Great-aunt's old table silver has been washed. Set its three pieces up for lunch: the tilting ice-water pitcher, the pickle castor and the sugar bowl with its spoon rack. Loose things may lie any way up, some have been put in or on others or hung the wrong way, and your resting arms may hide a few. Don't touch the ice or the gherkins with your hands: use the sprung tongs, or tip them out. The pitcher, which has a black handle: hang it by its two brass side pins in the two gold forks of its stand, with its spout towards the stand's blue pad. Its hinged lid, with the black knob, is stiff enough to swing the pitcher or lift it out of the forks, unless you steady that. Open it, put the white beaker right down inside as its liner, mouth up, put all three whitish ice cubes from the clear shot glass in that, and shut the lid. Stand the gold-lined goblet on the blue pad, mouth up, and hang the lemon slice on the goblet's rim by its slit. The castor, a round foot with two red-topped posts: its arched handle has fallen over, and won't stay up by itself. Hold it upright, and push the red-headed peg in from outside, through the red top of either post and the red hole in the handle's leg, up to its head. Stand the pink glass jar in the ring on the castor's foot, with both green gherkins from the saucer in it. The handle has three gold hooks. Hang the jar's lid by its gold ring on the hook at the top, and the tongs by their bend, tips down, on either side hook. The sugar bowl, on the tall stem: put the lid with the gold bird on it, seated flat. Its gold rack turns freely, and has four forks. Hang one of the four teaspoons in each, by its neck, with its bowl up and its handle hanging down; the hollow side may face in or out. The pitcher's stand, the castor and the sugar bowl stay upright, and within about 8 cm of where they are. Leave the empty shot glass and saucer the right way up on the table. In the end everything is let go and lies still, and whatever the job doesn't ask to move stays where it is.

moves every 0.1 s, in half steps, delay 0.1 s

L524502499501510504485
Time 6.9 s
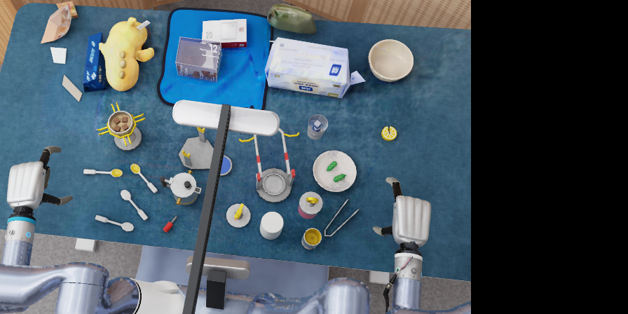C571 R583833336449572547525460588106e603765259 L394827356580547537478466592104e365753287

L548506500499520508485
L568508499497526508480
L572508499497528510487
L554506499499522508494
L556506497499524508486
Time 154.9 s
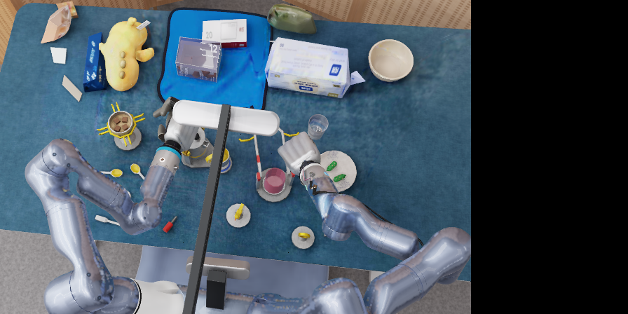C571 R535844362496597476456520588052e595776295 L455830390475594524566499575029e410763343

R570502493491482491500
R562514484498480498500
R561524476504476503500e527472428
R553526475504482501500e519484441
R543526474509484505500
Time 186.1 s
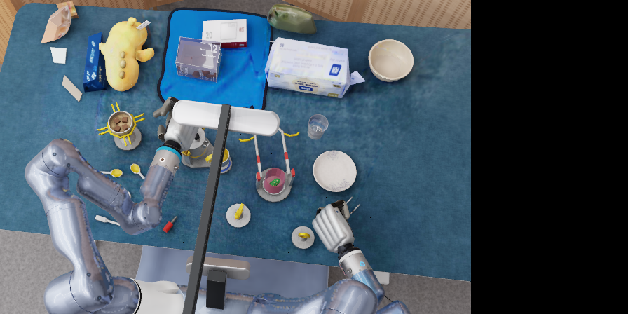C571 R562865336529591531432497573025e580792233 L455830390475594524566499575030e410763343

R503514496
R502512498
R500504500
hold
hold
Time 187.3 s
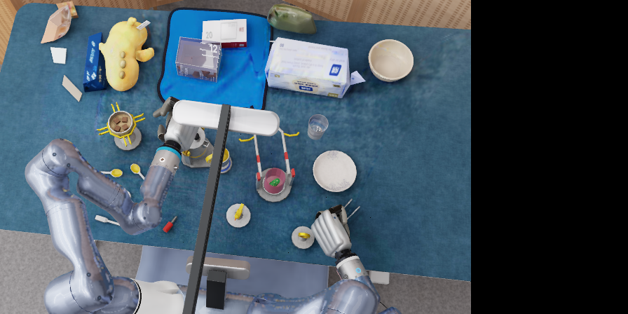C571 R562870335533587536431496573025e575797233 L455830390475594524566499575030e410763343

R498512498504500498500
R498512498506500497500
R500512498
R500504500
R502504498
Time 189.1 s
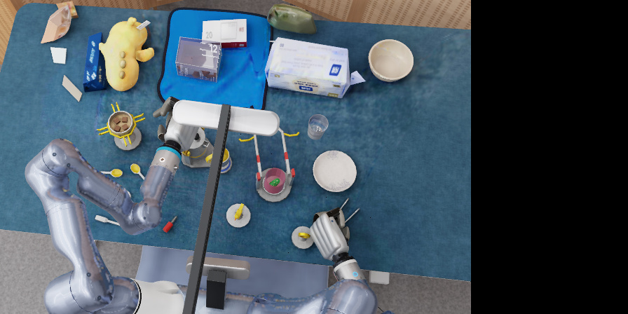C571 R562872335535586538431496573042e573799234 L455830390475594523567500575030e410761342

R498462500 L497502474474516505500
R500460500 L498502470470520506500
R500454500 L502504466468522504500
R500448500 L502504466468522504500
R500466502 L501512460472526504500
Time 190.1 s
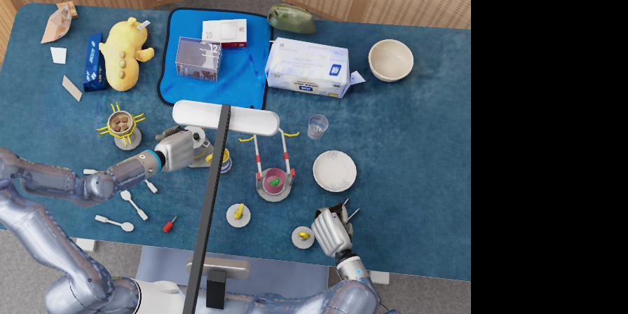C571 R561860335535586538431496572042e576792228 L454838371471596494590529533030e390739329

L493536465497524494500
L494534467501524494500
L495542460505528491500
L493540461501522494500
L493534463503522492500
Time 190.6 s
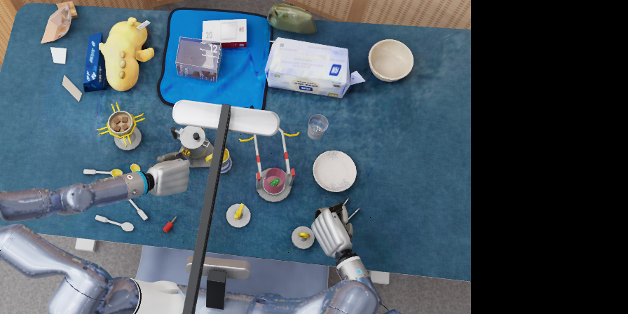C571 R561860335535586538431496572042e576792228 L452849360476597501597524510030e375757315

L497538458507530489500
L491544445504534487500
L495534448506534485500
L498524452506530485500
L502518453506530483500
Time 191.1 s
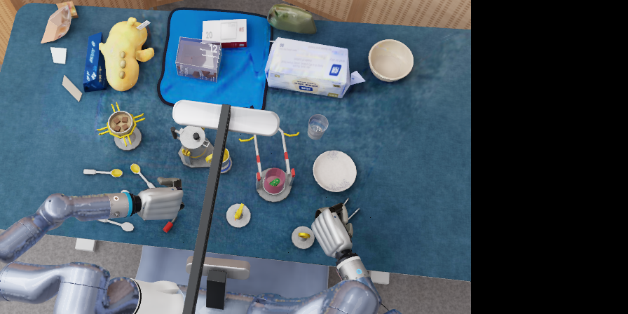C571 R561860335535586538431496572042e576792228 L450858350487598514598515484030e370781292

L503508457508532483500
L503504457508530483500
L503500463510530483500
L502502466510528485500
L502504471508524487500
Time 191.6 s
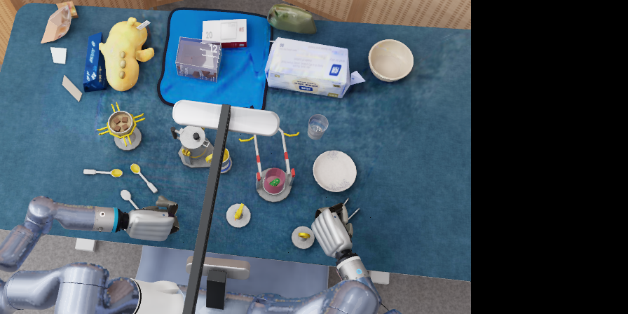C571 R561860335535586538431496572042e576792228 L450860340506597525591505458030e374790287

L503506475505520489500
L502502486503514492500
L503504490503510494500
L503506492503508496500
L503508490501508496500
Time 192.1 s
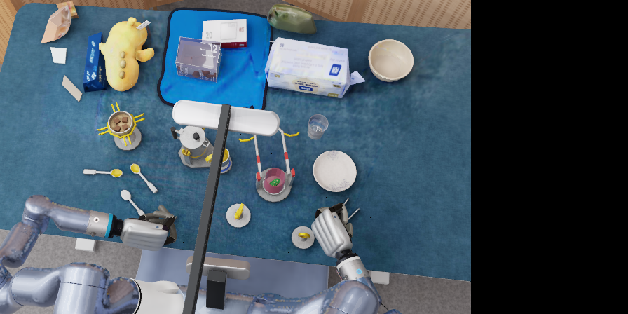C571 R561860335535586538431496572043e576792228 L450861335517595528584501446030e376793290

L501512492502506498500
L501514492502506498500
L501510494
L501504496
hold
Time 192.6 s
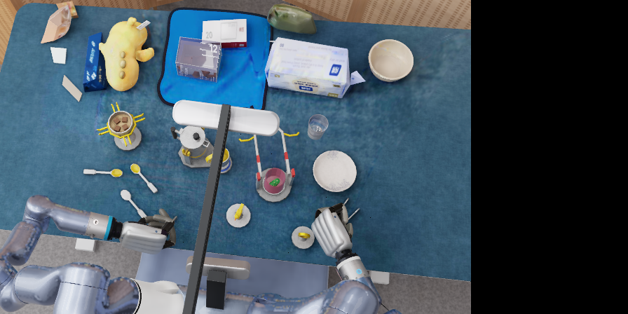C571 R561860335535586538431496572043e576792228 L450864334520594529582500442030e378795292

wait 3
L503510496500498500500
L505520493500494500500
L501524494500494500500
L498522498
L498520498
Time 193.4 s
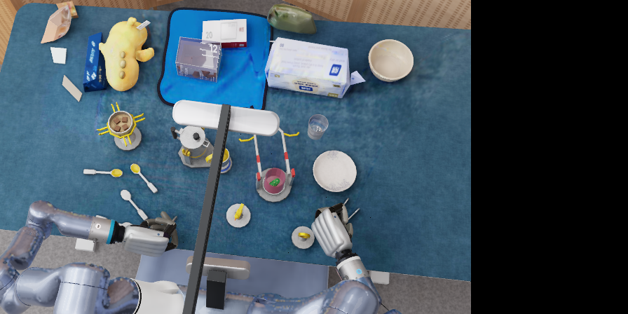C571 R561860335535586538431496572043e576792228 L451867333519594530583500444030e379797290

L500516498
L500510498
L500510498
L500512498
L500512498
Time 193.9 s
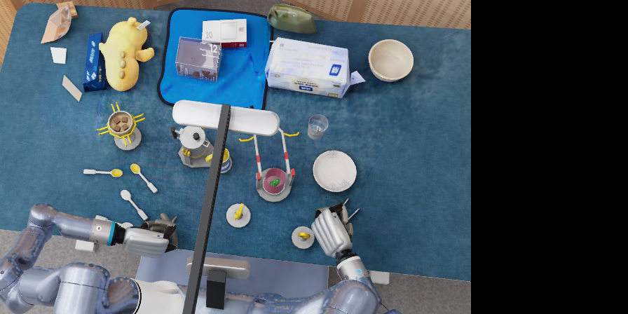C571 R561860335535586538431496572043e576792228 L451871333519594530583500445030e381799291

L502508502500500500484
L504506503500500500484
L502502504500500500476
L500502502500500500485
L500500500500500500491
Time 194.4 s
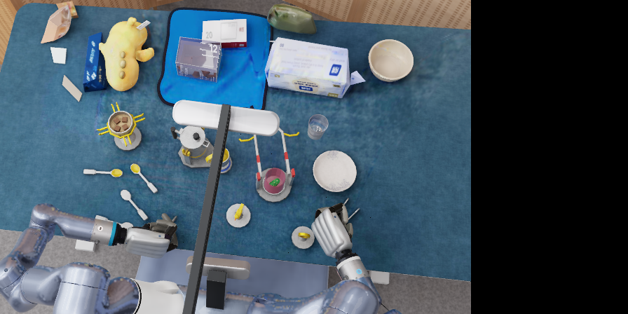C571 R561860335535586538431496572043e576792229 L451872333519594530583500444013e382800292

L500500500500500500492
L500500500500500500492
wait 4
R492488519500496500494 L502480504
R484476536498492498494 L507460505502502502492
R477464553499488496489 L521460520513508506492
R475462556499486496491 L534472532519514510492
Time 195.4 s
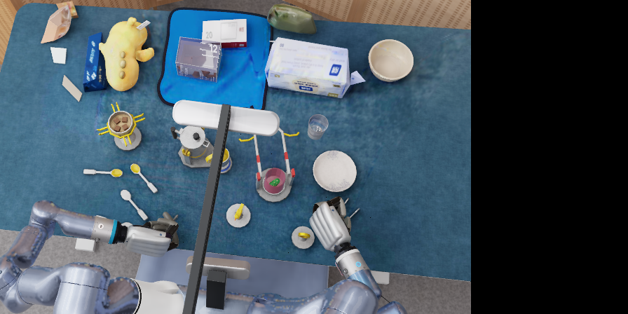C571 R559857339534586539429497570040e579792232 L453868333519593530582502443013e380798292

R475464556499486496500 L539478535521514509492
R475466556497486494500 L537482534521514509492
R471468556497486494500 L536486532519516510492
R469466558499484494500 L538486533519516510492
R465470559497486494500 L538488529520516512492
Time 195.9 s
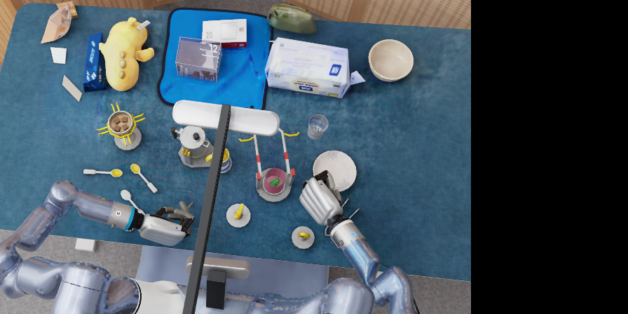C571 R552848353532585541421500561032e590790245 L463863341516589543573518434013e380795299

R463472559495486493500 L537488524522516511492
R461474559495486491500 L537490520522516511492
R478484537499490494500 L520494512511510507492
R476488535497492494500 L520494512511510507492
R466490547495490491500 L526494515515514510492
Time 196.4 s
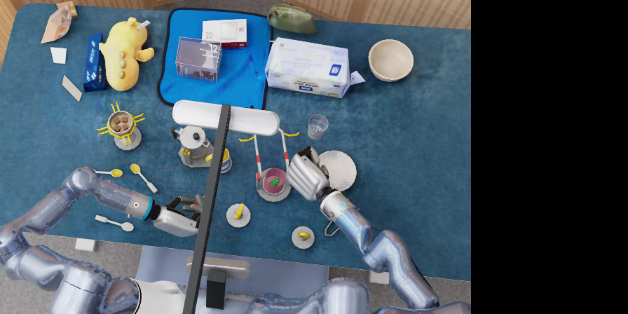C571 R544842366532585542415506552032e597786264 L471861346515583554563534430013e382792309

R454484554495486491500 L536490516520516512492
R456488554495486491500 L536492516522518513492
R459492556495486489500 L538490515524520513492
R467494542495490491500 L530492512517516510492
R469496542495490491500 L532492510520518512492
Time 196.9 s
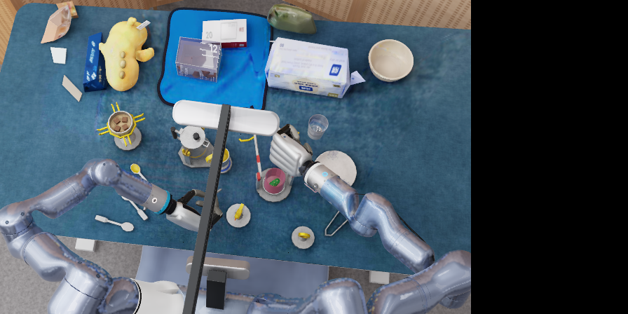C571 R534839379533585541410514542032e597779287 L479859349515575565548551429013e386788319

R462500547495486489500 L538492511524522517492
R460498551497484488500 L542486515530524516492
R464502549497484488500 L538486517532524514492
R471506544499484490500 L532488516532524514492
R473508540499484490500 L530486516532524512492
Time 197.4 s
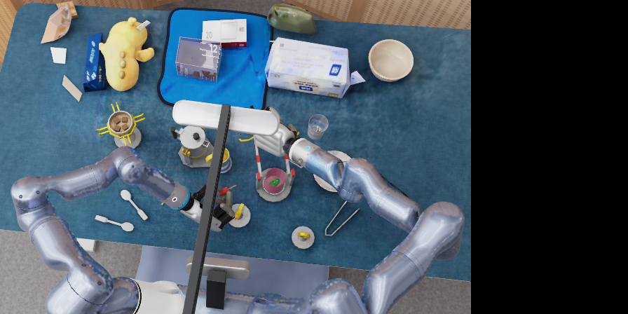C571 R524839391535584542408523530032e590768307 L488856353519561577528572436013e394781330

R480516535499484490500 L524486515534524510492
R482516533501484492500 L518486514533524508492
R487520528501486494500 L512486513535524508492
R487520522501486494500 L508484515535522506492
R488522518501488494500 L508484515535522506492
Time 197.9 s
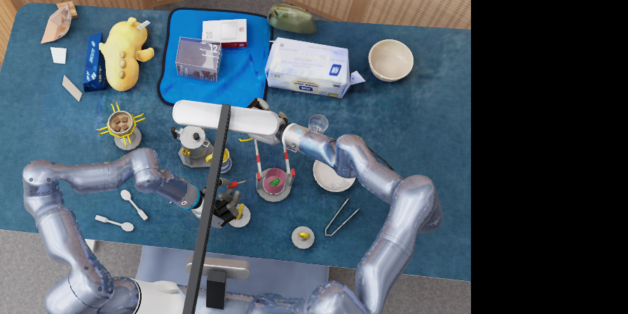C571 R519842400534581547406529517032e580763318 L493853356533536587509591459013e400775336

R490520513499490496500 L508486513531518506492
R493514507500494498500 L507490507521514503492
R497512506 L507494505510508501492
R497514504502496498500 L509496505506504501492
R495514505501494496500e483502510 L512496502504504501492
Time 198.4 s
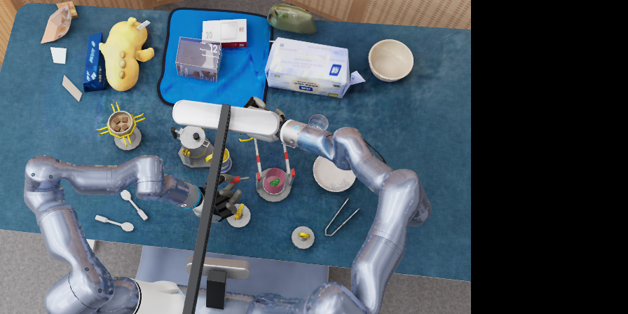C571 R518845402533581549406531513032e576764321 L495851359541524588503596473013e402773338

R495514505e481502510 L508500499
R495514505
R498512502
R498506500
hold
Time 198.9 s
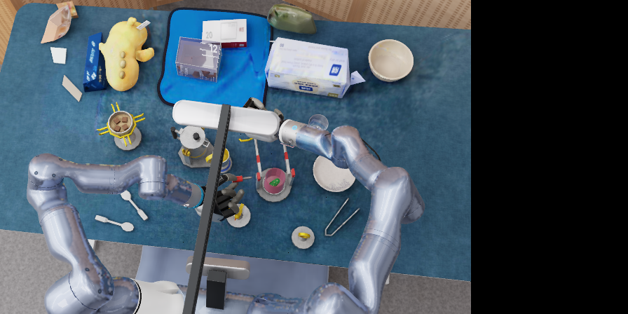C571 R517848403533580549406532511032e573766322 L496850359542523588502597474013e403773338

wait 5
R498512502500498500500
R498524502
R498526500
R500522498
R504520499
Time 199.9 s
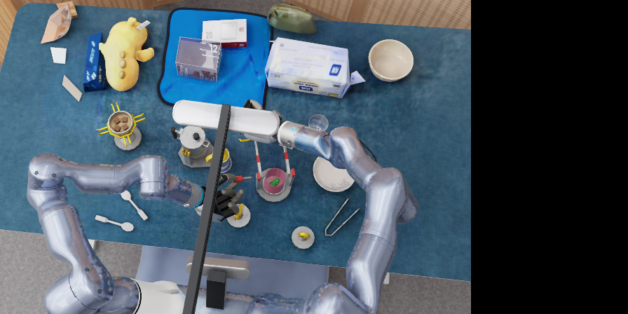C571 R516852403533580550406532510032e571769323 L496851359542523588502597474013e403773338

R504520499
R502514500
R502514498
R502514500
R504516499
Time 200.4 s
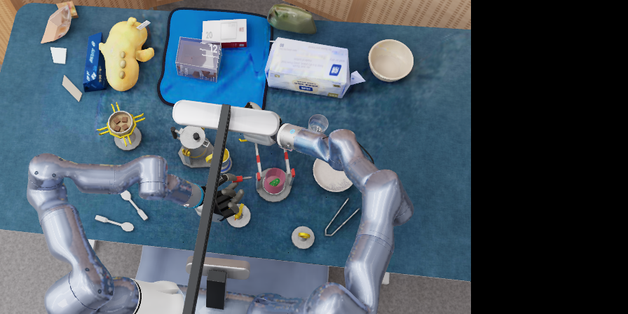C571 R516856403533580550406532510032e570772323 L496851359542523588502597474013e403773338

R504510501500500498488
R504508501500500498488
R502504502500500500478
R500502500498500500484
R500500498498500500488
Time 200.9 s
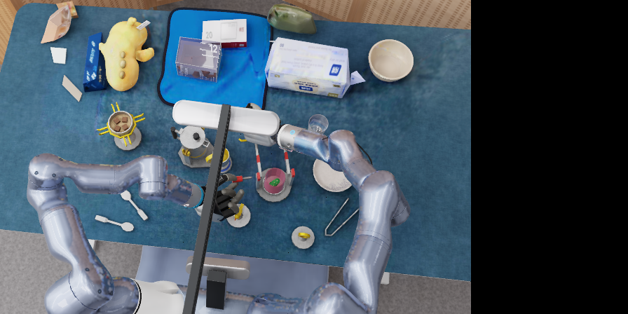C571 R517858404533580550406533510017e569774323 L496851359542523588502597474013e403773338

R500500498500500500488
R500500500500500500488
R502500500
hold
hold
